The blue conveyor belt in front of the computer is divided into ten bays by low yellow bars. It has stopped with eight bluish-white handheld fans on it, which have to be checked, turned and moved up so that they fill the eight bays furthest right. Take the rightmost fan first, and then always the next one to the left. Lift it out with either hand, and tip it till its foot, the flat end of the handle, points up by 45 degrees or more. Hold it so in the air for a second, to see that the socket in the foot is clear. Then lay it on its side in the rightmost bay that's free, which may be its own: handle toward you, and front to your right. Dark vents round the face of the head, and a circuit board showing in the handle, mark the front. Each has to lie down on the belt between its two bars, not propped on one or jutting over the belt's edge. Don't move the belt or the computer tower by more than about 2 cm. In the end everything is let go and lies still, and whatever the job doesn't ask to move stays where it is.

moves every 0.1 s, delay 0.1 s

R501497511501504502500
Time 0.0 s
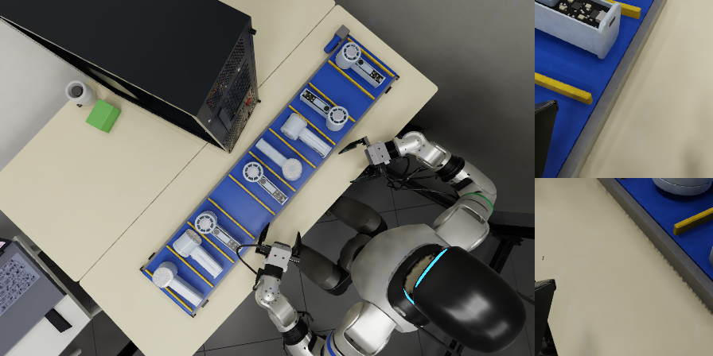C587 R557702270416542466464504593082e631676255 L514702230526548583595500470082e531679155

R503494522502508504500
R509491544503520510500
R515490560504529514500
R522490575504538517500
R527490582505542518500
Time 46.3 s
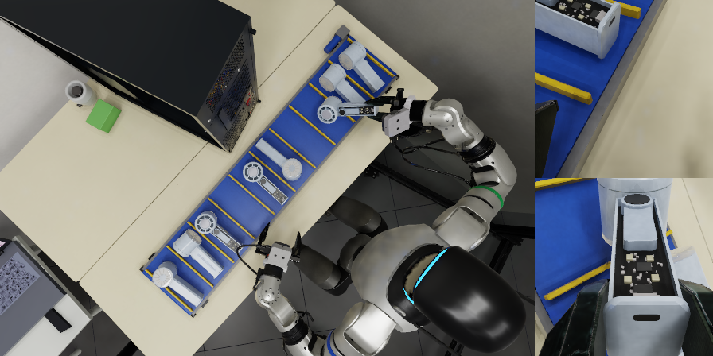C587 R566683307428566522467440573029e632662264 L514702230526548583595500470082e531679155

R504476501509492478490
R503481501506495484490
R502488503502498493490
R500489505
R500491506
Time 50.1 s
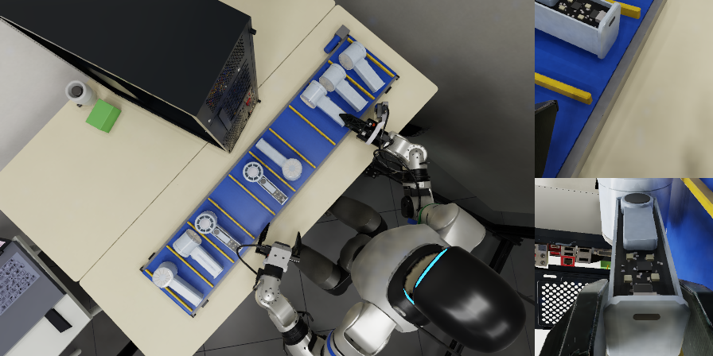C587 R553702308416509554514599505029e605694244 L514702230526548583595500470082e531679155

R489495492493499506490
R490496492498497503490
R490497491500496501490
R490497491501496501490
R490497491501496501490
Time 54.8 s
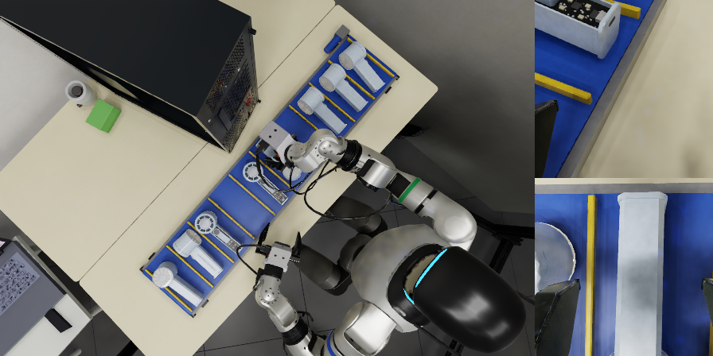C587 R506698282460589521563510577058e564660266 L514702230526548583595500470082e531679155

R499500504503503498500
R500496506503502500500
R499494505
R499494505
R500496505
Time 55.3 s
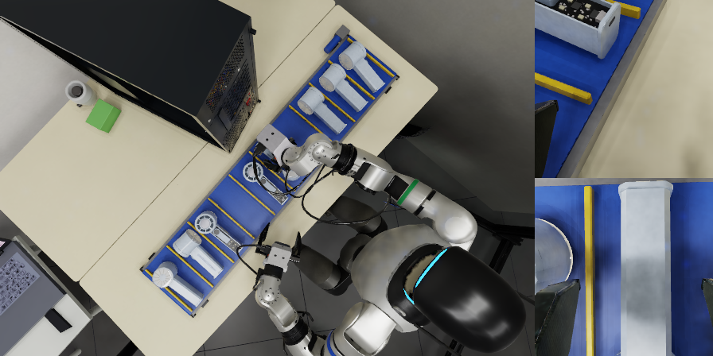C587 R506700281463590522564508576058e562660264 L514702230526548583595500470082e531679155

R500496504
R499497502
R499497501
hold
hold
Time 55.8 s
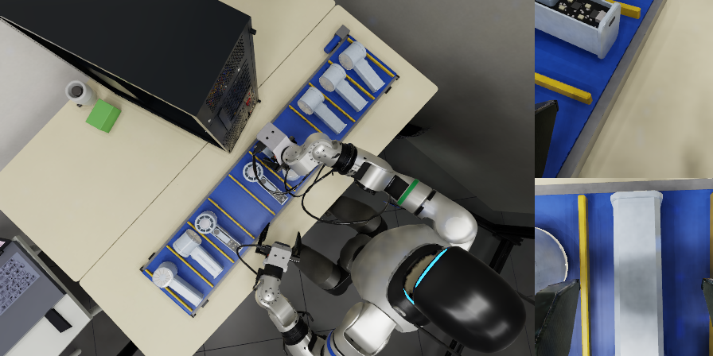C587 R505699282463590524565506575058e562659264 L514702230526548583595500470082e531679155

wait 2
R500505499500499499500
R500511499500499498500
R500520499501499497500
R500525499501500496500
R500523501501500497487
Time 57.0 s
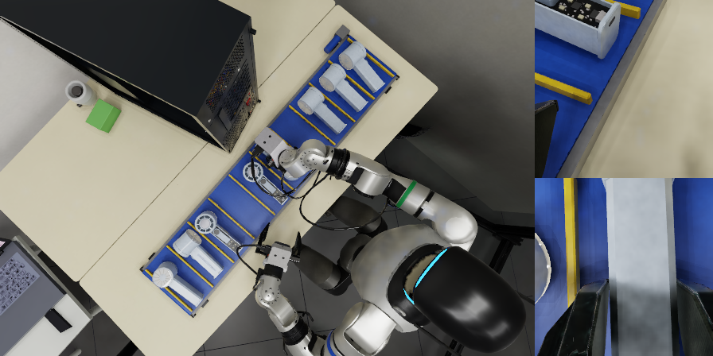C587 R505708282466591524565504576030e560659262 L514702230526548583595500470082e531679155

R502504500500500499487
R501503500500500500487
R502498501500493500490
R502493502500487500490
R506489502501476499490
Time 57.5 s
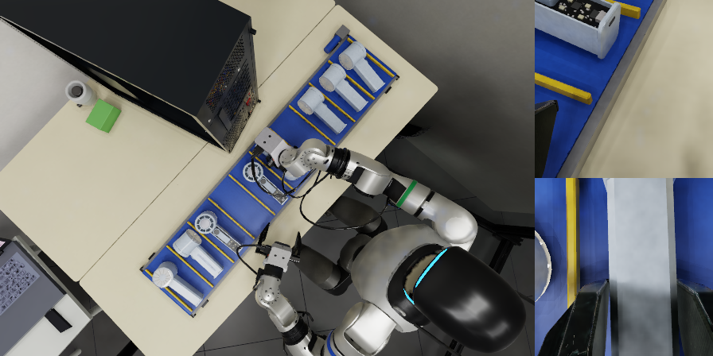C587 R505708282465591523562504578030e561659263 L514702230526548583595500470082e531679155

R507484501502467499490
R508483499503462499490
R511486496504461498490
R514490494504461498490
R514491494504460498490
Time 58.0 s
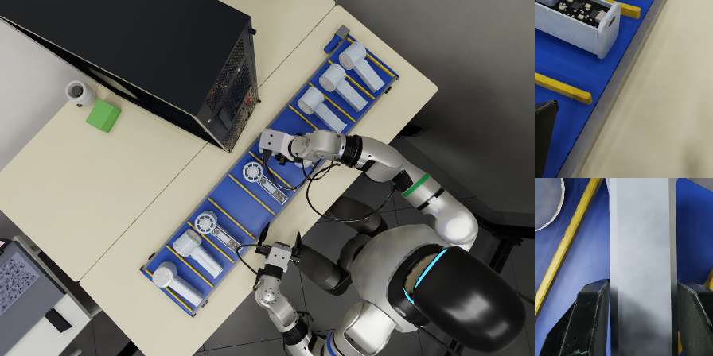C587 R509703282459591505518503598029e566654270 L514702230526548583595500470082e531679155

R515491493505455498490
R518491492506450497490
R522493492506445496490
R523494492506443496490
R525496494507442497490
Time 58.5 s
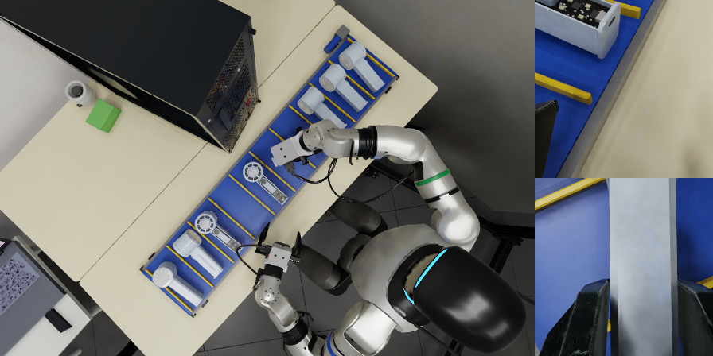C587 R519701279469593482448499585029e575648277 L514702230526548583595500470082e531679155

R525495495507442497490
R524496495506443498490
R523496496506444499490
R524498500505446500490
R525502500504447499490
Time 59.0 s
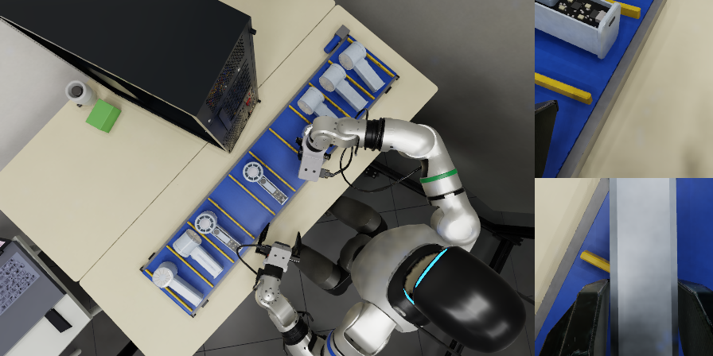C587 R532702274496596472401500513029e578647278 L514702230526548583595500470082e531679155

R524506501502451500490
R521508501501454500490
R516509503500467501490
R511509504500478502490
R505504505500491502490e498498499
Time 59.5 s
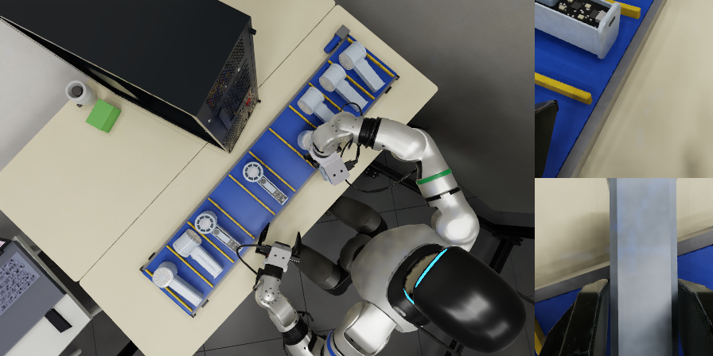C587 R543706274517596479416503446029e576650277 L514702230526548583595500470082e531679155

R499500503500497502490e497495499
R496497502
R495496500499502503490
R494495501499503503490
R493495502499503503490
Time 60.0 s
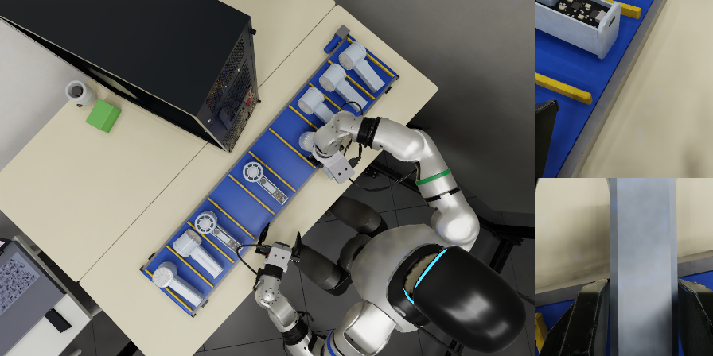C587 R545708274519596481420504440029e576650277 L514702230526548583595500470082e531679155

R494496502499503502490
R496496500
R498498500
hold
hold
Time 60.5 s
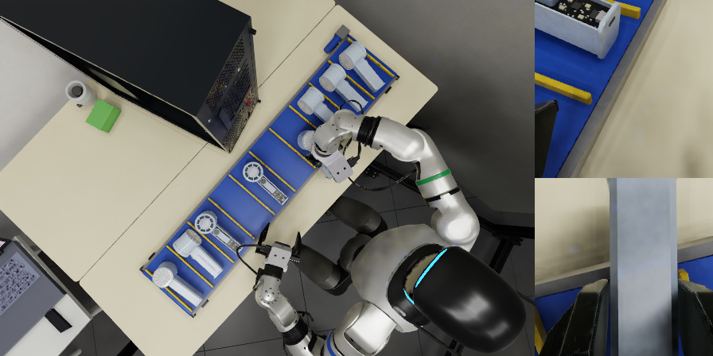C587 R544707275516596479419501442029e576650277 L514702230526548583595500470082e531679155

hold
hold
R500503501500500501490
R500506503
R501509503
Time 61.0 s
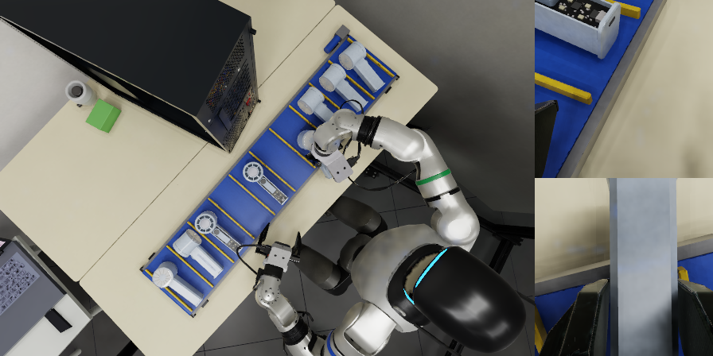C587 R543707275516597479418501442029e576650277 L514702230526548583595500470082e531679155

R503511504
R503509502501500500521
R502507502501500500521
R503498501501500499515e499492500
R503490501e500487501
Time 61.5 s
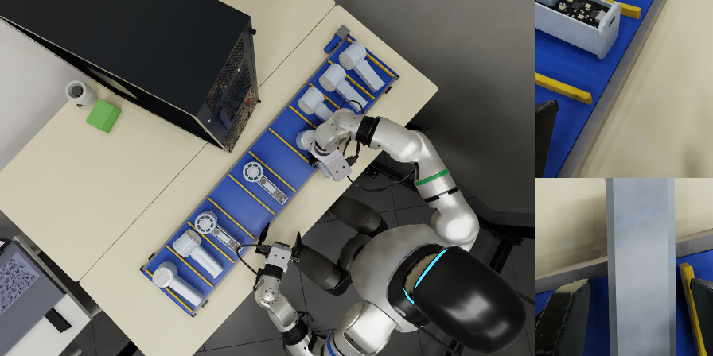C587 R543709276514597480418500442048e576650277 L514702230526548583595500470082e531679155

R503477500499503499500
R503470500498507500500
R501472499492522506500
R500479496486535511500
R499487494479542516519
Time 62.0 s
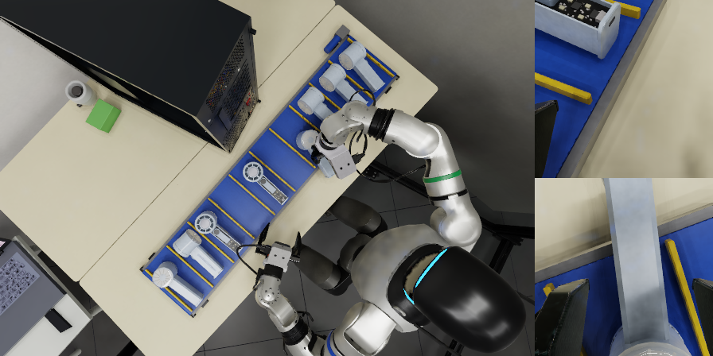C587 R543698277505596474410493457049e581643279 L514702230526548583595500470082e531679155

R496491490475541520519
R496495489471538523510
R496495490469535525500
R495495491468533527500
R495493492467532529500
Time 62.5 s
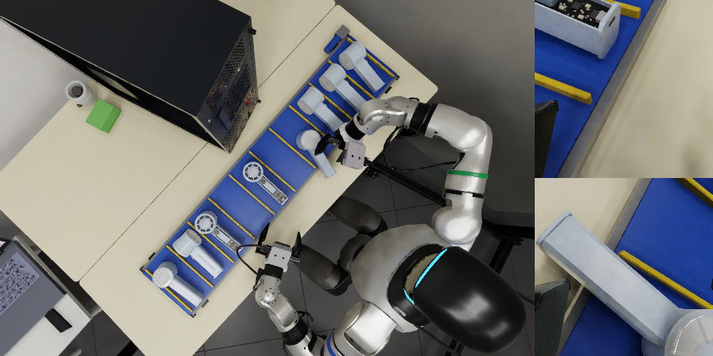C587 R543695275453574452412461526068e602643282 L514702230526548583595500470082e531679155

R496492494467532530500
R497492496467532531500
R499493497469534530500
R501494498470535528500
R503496499473535524500
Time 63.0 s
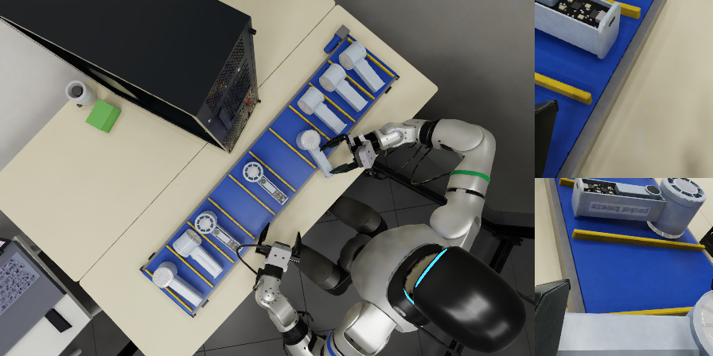C587 R542694273408521466461460583068e612655279 L514702230526548583595500470082e531679155

R504498497475534522500e513537484
R505500497478536517500e514536481
R506501497481537514500
R505501497484541509500
R507505495485544505500
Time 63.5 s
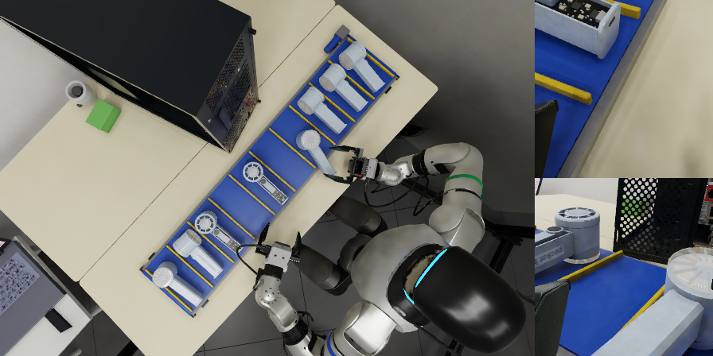C587 R543695274403490524525491596068e616671271 L514702230526548583595500470082e531679155

R508506494489543498500
R509507494492541494500
R510506495496530492500e497528467
R509507494498520492500e501522467
R508503498501510495500
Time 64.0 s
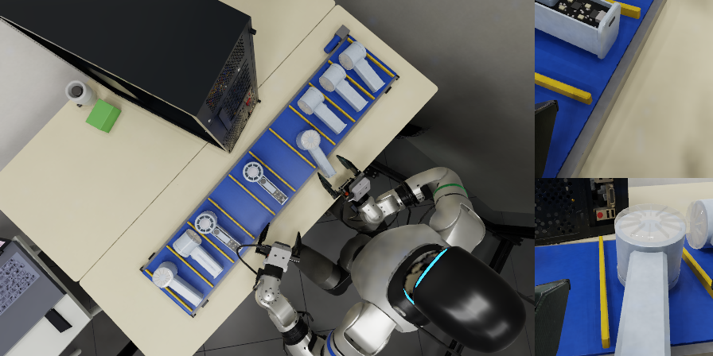C587 R544699273434501575575502566068e612685260 L514702230526548583595500470082e531679155

R503498497501503499500
R503498495
R503500493
R503500493
R503500493
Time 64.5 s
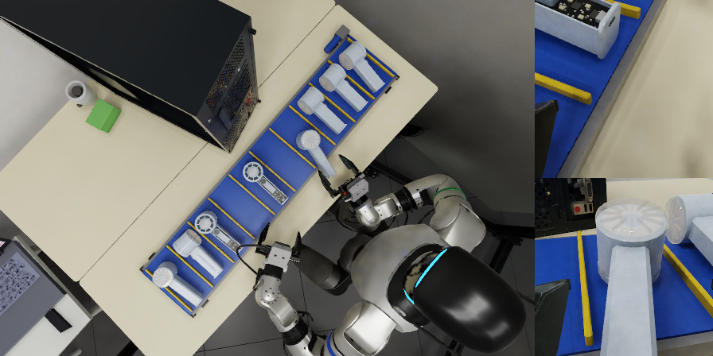C587 R545699274439502579579499561068e613687256 L514702230526548583595500470082e531679155

R502499494
R501499496
R500500497
hold
hold
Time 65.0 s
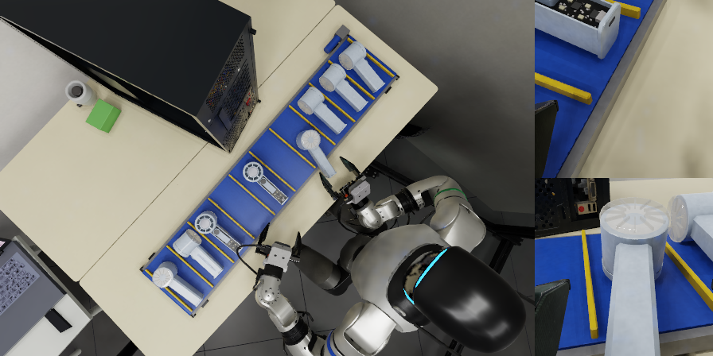C587 R546699272438502579579500562068e614688255 L514702230526548583595500470082e531679155

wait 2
R500505501500501499500
R499510502499501498500
R497519504497502497500
R496526505496502496500e498507485
R497524506497502497484e499507485
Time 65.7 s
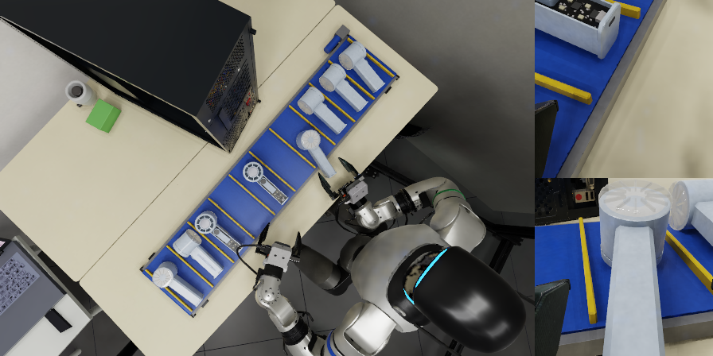C587 R545703272439505579579499561068e613688254 L514702230526548583595500470082e531679155

R498518507499501499484
R498507505501500501460
R499503502500500501463
R499499501500500501477
R500499502500500500488
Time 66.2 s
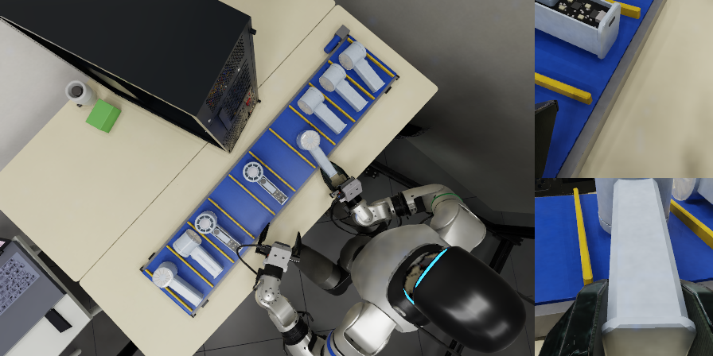C587 R544709274440508579580499560029e612690250 L514702230526548583595500470082e531679155

R499499502500500500488
R499499501500500500488
R499493502501499500490
R499486504502497498490
R501482511509486492490
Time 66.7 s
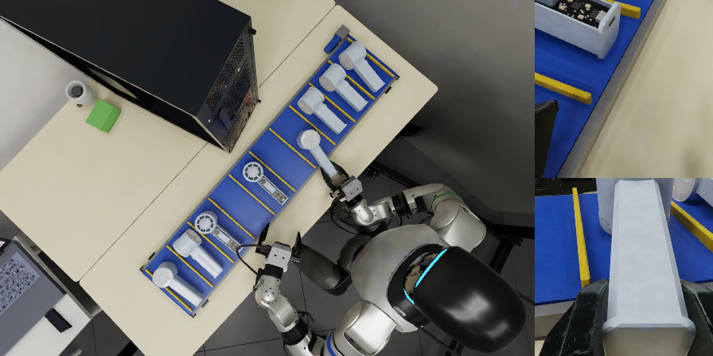C587 R545708274439508579579497561029e613689252 L514702230526548583595500470082e531679155

R502481516514477486490
R501483521520470481490
R497484521522469480490
R495483524525470478490e512454528
R492482525527472478490e506457522
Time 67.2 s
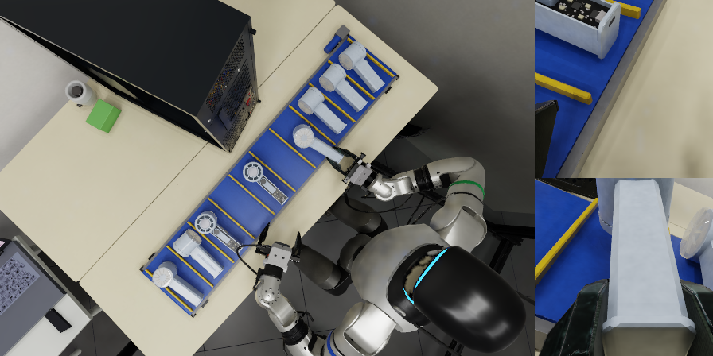C587 R546702283416510553545459579029e621673266 L514702230526548583595500470082e531679155

R488477525530474477490
R486475526533475477490
R485475524534478475490
R483474522535480474490
R480472519535483472490
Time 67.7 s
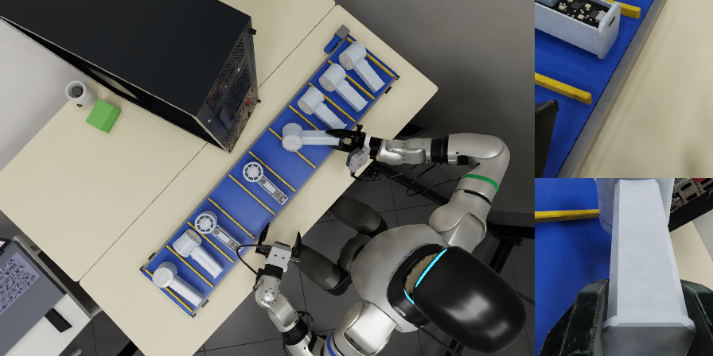C587 R541694291407528523490420559029e621656275 L514702230526548583595500470082e531679155

R478470516535485471490
R476470513534487470490
R475470512534490470490
R475474509530492472490
R477477509527494473490
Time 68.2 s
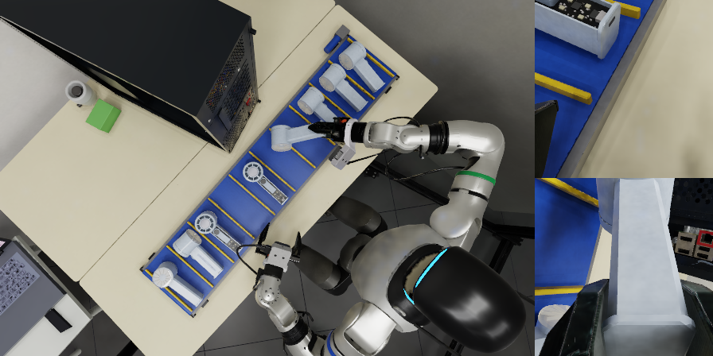C587 R530684293422559519441420507029e611648280 L514702230526548583595500470082e531679155

R482481511521498479490
R487484513517501484490
R494488512509503492490
R497488511505503499490
R498488510503503503490
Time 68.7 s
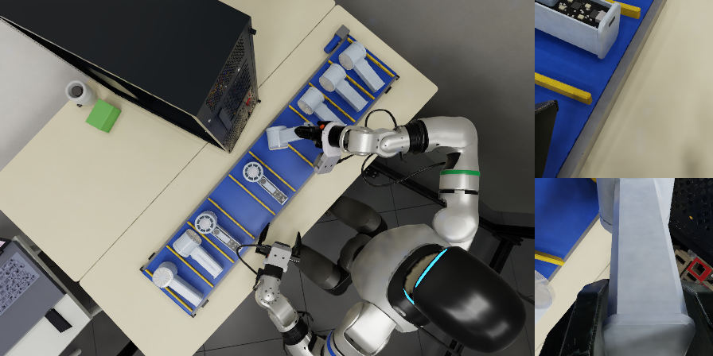C587 R523682292440575528420442483029e598647282 L514702230526548583595500470082e531679155

R496486508502502504490
R496486509502502504490
R496486508502502504490
R496488506501502504490
R497491504501501503490
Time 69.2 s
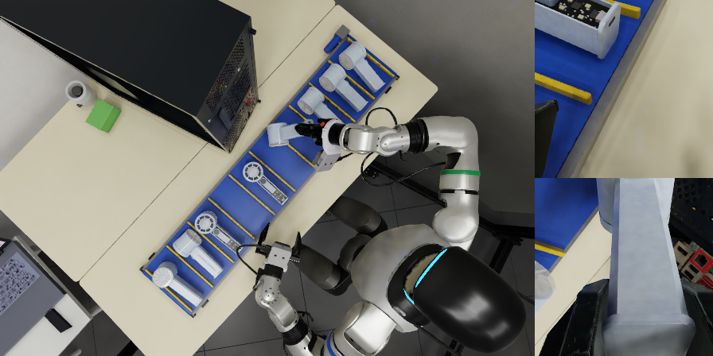C587 R523681294440574530421442484029e598646282 L514702230526548583595500470082e531679155

R499494503
R500497501
hold
hold
hold
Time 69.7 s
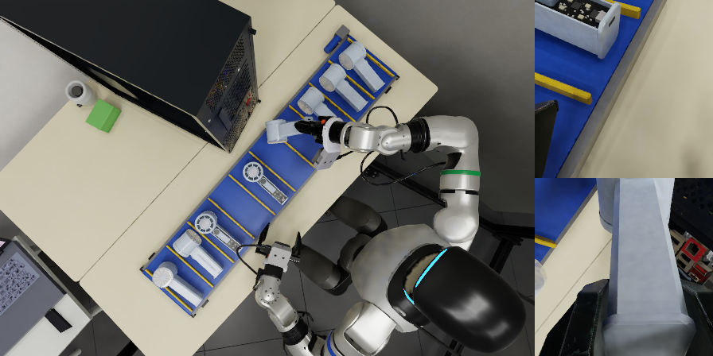C587 R523679295438572531422440484029e599646282 L514702230526548583595500470082e531679155

hold
R505502500501501505490
R510505502502503509490
R518512502505507519490
R522515500506509527490
R523518497507514535490
R521517496507517540490
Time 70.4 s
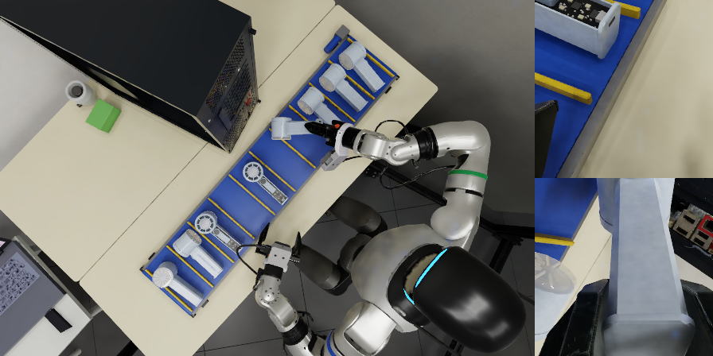C587 R530686296427556540436424490029e607653280 L514702230526548583595500470082e531679155

R516519494505524540490
R515519494504529537490
R509518493503530529490
R509519496502530521490
R505515496502522512490
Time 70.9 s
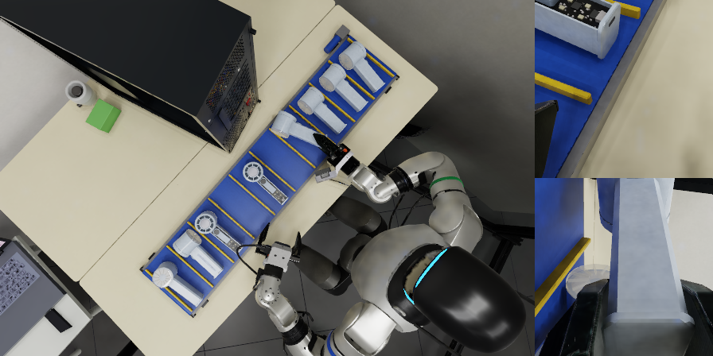C587 R534697292431516570483402505029e605680268 L514702230526548583595500470082e531679155

R504514496501515506490
R503508497502507502490e496512480
R501505494e501508487
R499500494
R497499492501497500490
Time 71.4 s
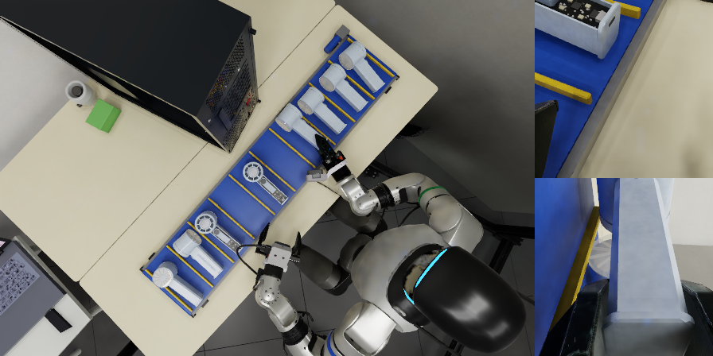C587 R536701293446510583492400506029e599689257 L514702230526548583595500470082e531679155

R497501491
R497501491500497500490
R497501492
R499501494
R499500496
